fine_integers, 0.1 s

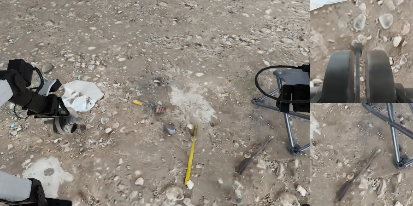R 275 -390 312, 50 -3 -86, -3 -100 1, 98. L 285 335 139, 28 -34 -90, -3 -94 35, 49. Camera -132 -50 787, 61 7 -79, 11 -99 0
27505,-39031,31227,30124,-344,8150,9820,28550,33497,13901,27591,226,3960,4895

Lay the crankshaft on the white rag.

27509,-39029,31232,30125,-347,8155,9820,29193,34397,18334,26595,438,6299,580
